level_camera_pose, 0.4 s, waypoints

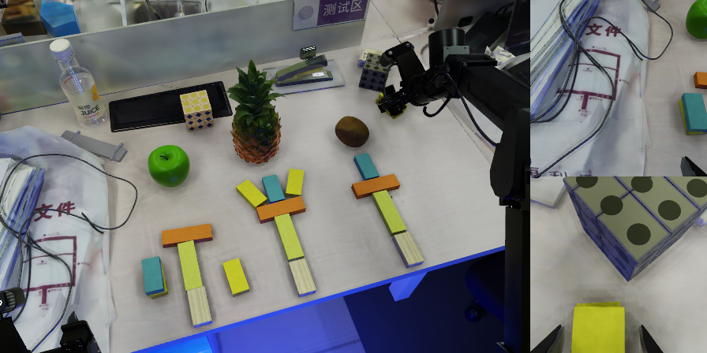R 276 696 700, -33 78 53, 86 1 51, 45. L -286 556 161, -22 57 79, 96 0 27, 87. Camera 720, 0 82 58, 100 0 0
R569674425467578553586501551045 L429639290478557579596500527087

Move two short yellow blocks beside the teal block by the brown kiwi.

R569673425467577554586501551015 L429639290478557579596500527088
